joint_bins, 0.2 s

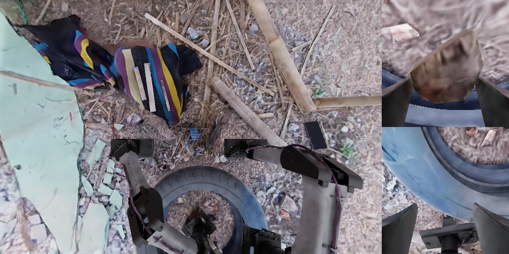R joints 168 88 89 -71 0 2, -297 -237 300, -33 7 -94, 24 97 -1, 73. L joints -137 142 121 -61 -2 1, -348 -25 98, -8 -11 -99, -66 75 -3, 80. Camera 53 3 854, 7 -1 -100, 0 -100 1

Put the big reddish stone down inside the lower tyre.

128 128 128 128 128 128 213 128 130 126 131 128 128 179
